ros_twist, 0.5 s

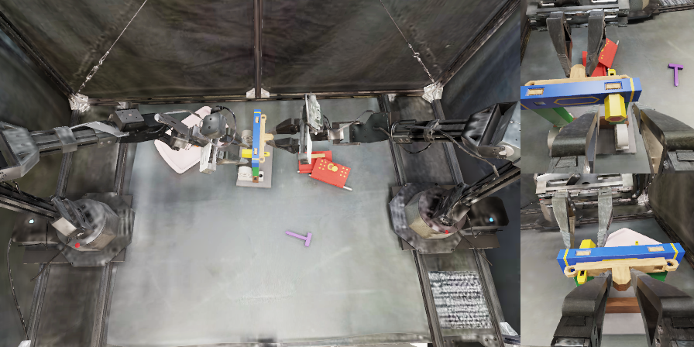R 196 -24 163, 11 96 -27, 99 -12 -2, 19. L 154 45 161, -10 -86 -50, -99 11 0, 37. Camera -171 24 869, 35 -2 -94, -4 -100 1

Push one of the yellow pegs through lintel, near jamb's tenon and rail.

right_twist: {linear: {x: 0.000, y: 0.000, z: 0.000}, angular: {x: 0.00, y: 0.00, z: 0.00}}
right_gripper: {position: 0.000}
left_twist: {linear: {x: 0.004, y: 0.054, z: 0.031}, angular: {x: 0.03, y: -0.01, z: -0.06}}
left_gripper: {position: 0.038}
